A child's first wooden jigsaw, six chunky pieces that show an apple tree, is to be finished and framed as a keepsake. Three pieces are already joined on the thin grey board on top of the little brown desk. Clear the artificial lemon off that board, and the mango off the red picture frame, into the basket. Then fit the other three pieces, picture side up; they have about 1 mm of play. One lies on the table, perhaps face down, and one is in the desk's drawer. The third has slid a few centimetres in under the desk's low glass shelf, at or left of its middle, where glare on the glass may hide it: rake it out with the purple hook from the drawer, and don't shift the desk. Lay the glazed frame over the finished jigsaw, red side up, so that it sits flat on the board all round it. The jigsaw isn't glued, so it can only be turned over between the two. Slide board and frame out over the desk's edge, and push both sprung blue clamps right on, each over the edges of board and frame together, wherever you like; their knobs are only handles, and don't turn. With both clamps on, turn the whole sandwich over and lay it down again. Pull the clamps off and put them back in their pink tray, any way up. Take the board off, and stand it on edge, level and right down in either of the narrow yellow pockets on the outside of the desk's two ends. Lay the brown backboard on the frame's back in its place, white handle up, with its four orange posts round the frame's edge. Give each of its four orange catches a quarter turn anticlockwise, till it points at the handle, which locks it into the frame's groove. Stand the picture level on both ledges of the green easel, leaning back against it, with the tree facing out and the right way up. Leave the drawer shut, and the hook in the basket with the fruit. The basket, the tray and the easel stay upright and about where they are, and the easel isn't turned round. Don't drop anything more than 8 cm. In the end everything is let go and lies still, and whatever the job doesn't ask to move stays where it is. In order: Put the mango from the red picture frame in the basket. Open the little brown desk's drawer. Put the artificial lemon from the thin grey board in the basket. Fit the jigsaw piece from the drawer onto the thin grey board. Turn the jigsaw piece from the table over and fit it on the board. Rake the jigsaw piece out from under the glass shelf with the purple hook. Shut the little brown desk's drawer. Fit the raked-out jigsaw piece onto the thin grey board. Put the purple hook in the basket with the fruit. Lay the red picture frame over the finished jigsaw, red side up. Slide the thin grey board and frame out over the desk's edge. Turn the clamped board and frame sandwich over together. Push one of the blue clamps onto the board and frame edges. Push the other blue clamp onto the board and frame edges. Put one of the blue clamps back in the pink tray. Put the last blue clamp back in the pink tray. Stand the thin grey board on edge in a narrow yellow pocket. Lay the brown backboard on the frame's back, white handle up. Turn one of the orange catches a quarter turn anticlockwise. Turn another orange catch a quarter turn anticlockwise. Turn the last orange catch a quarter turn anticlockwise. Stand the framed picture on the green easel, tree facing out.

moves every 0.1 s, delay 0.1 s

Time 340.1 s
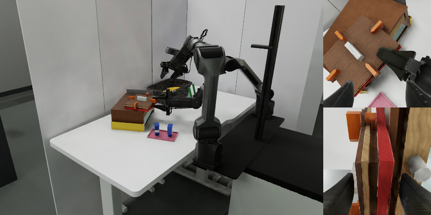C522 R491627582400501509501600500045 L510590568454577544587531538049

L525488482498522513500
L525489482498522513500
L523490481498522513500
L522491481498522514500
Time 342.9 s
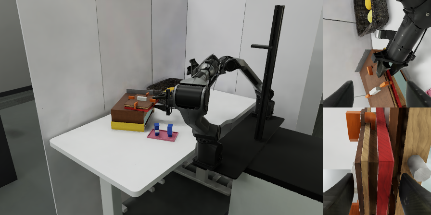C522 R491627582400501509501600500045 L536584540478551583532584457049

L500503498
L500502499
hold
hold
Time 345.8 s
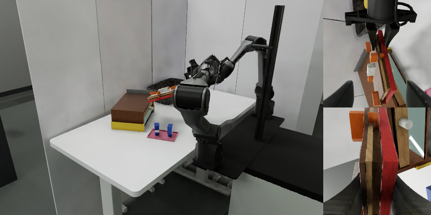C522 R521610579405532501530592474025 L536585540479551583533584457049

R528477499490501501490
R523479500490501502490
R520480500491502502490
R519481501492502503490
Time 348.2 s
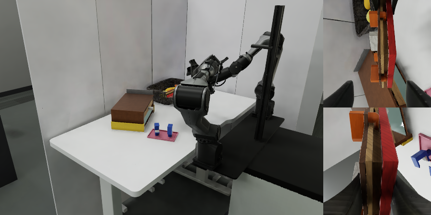C522 R542605578408538494537582457025 L536585540479551583533584457049

hold
L499510511500499499500
L497520522
L498520522500499498500
L499520524
L499518523
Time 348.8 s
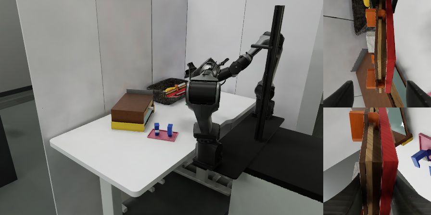C522 R542605578408538494536582457025 L534589545477551583535584458049

L498517522
L498515520
L497511517
L497510515
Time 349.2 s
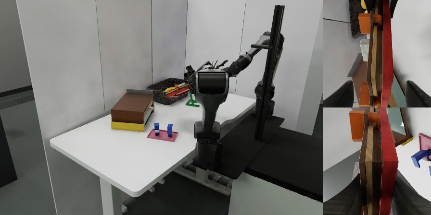C522 R542605578408538494536582457025 L534594551478552583536583458049

L498507510
L498507508
L498506507
L498507508
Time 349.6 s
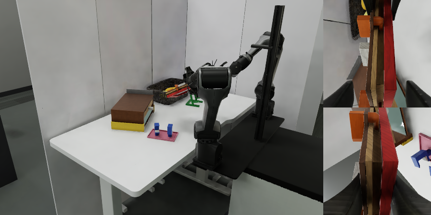C522 R542605578408538494537583457025 L533596554478551583536583458049

L498507509
L497507509
L498506507
L499505504
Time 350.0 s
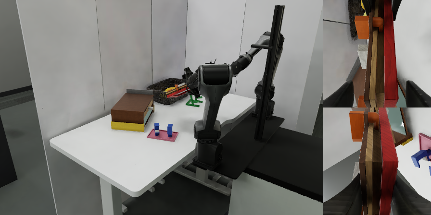C522 R542605578408538494537583457025 L532598557478551583536583458049

L500504502
L499503501
L499503501
L500503501
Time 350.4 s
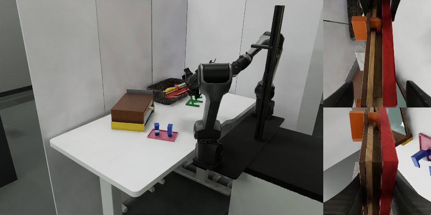C522 R542605578408538494537583457025 L532599557478552583536583457049

L500502500
hold
hold
hold
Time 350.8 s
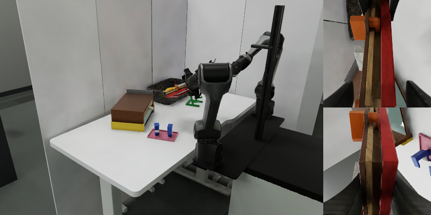C522 R542605578408538494537583457025 L532599558478552583536583457049

L500501500500500499460
L499501500500499499460
L500501500500500499464
L500501500500500499475
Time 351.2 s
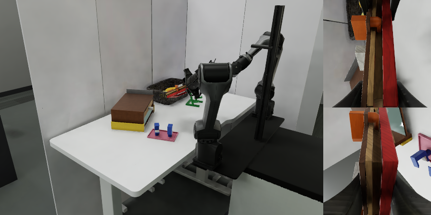C522 R542605578408538493537583457025 L532599558478552583536583457026

L500500500500500500475
L500500500500500500475
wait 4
R500500500499500500525
R500499500499500500525
R500500500500500500521
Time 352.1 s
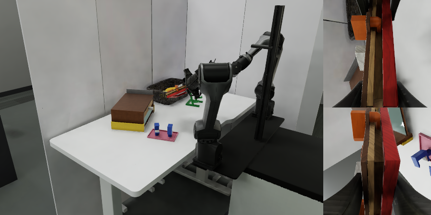C522 R541604578407537494536583456037 L532600557478553582536583457026

R502504499 L500496501
R502504499 L500496501
R502504500 L500496501
R502504500 L500496501
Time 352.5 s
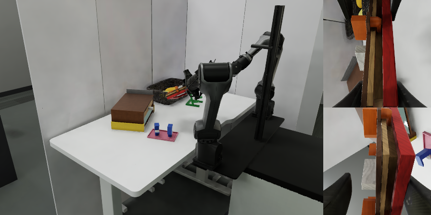C522 R541603578407536494535583456050 L532600557478553582537582456025

R517502498500499497500 L500496501
R531500497500497496500 L500496501
R530501498500498496500 L500497501
R528499498504495496500 L500497500
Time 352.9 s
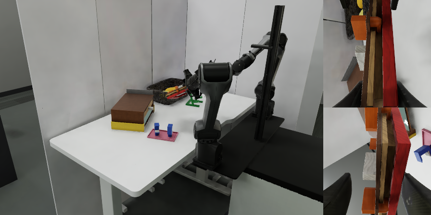C522 R546600577407535493534583457050 L532600557478553582537582457025

R527497497508492496500 L499498500
R519493497514488498500 L500498500
R509490497518485500500 L500498501
R504493497521484499500 L500498500
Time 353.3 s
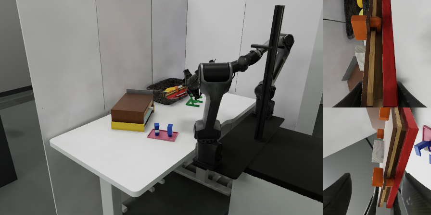C522 R552594577406533489535588467050 L532600557478553582536582456025

R503494498522484499500
R505498500523485498500
R506500502523486497500
R507503505524486497500
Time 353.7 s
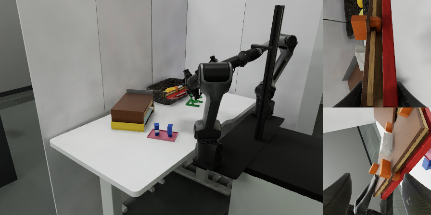C522 R553589578408534482536593494050 L532600557478553582536582456025

R508504507525487496500
R509506510525488495500
R510507512525490495500
R512508515525491494500 L499498512498496493490
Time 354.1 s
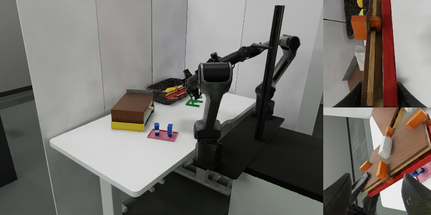C522 R554587581410539480535591522050 L532600557478553582536582456025

R512509518525492493500 L497497523496491487490
R513510521525493492500 L499499533494489481490
R514510523525493491500 L500503536492488479490
R516510525525494490500 L504507537492489478490
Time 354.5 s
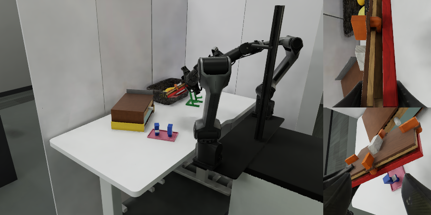C522 R558586586413547484534580549050 L532599565478559578550575457025

R517511527525495490500 L507509538492490477490
R518511530525497489500 L511511540493492477490
R519511532525498488500 L513511541494493476490
R521510534524499487500 L516511542495494476490
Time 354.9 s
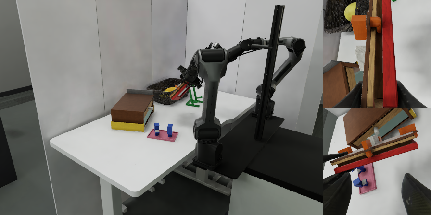C522 R562586595417555494536562570050 L534601577485570570571557458025

R523509535523499487500 L518510543496495476490
R518509525516500489500 L514506531498497483490
R519509525516500489500 L515505531499498483490
R521508528517501488500 L516505534500498481490
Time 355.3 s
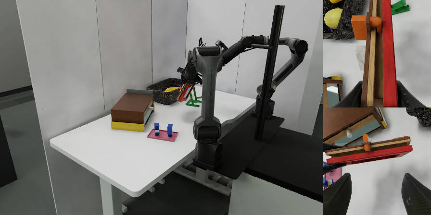C522 R568586604422562506540541582050 L539605589498576565584537460025

R518508525514502489500 L513504529500498483490
R521507527514502488500 L515504532501498482490
R525506530515503487500 L517504535501498481490
R522506526513503488500 L514502531501499484490
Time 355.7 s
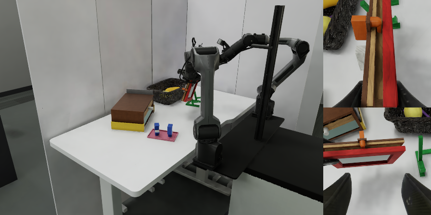C522 R572585611426566516542526587050 L542607597508577564589523461025

R525505527514504487500 L516501533502499482490
R529503531515505485500 L517500536502499480490
R526504527512505487500 L514499530503499483490
R515507515506503491500 L514498532504500481490
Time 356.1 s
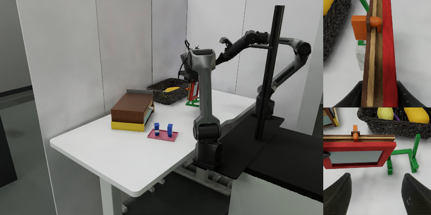C522 R579584620433569529546507588050 L547609608521574564592506462025

R505510505501501495500 L515497536505500479490
R501510501499501496500 L512496530504500483490
R501510501499501496500 L511495532505500482490
R501510501499501496500 L510495534505500482490
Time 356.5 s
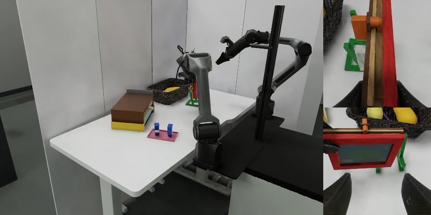C522 R582583623437569534548500588050 L551610618534567566592489463025

R501510501499501496500 L509495529505501484490
R501510501499501496500 L504499526504500488490
R501510501499501496500 L500502521503500492490
R502509501499501497500 L498502520502500494490
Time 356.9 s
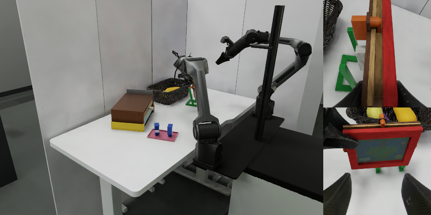C522 R582583623437569534548500588050 L552611629543559569590477463025

R502507500499501497500 L499500514502500495490
R502505500 L499499511501500495490
R502504500 L500498509501500496490
R501503500 L500498509501500496490
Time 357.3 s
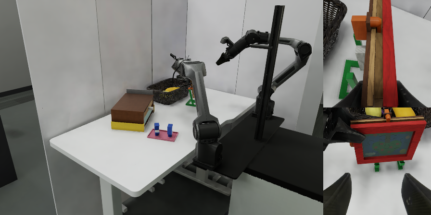C522 R582584623438570535548499588050 L551614633544557569590477463025

R500502500 L500498508501500496490
L499499507501500497490
L499499507501500497490
L499498507501500497490
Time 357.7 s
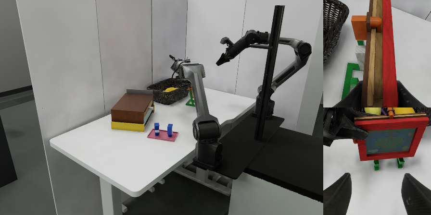C522 R583585623439571535549499587050 L550615636544557569589476462025

L500497505500500497490
L501496502
L501495501
L502494500
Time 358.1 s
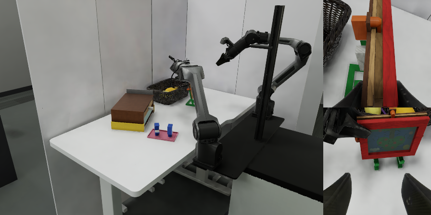C522 R583585623439571535549499587050 L549617638545557569589476462025

L502494500501499497490
L502494500
L502494500
L501494501
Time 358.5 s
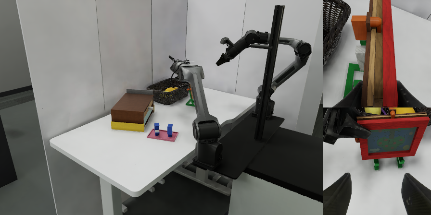C522 R583585623439571535549499587050 L549617638545557569589475462025

L501494501
L500496500
L500497500
hold
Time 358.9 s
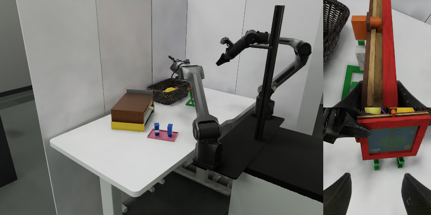C522 R583585623439571535549499587050 L550615638546556569589474463025

hold
hold
hold
hold
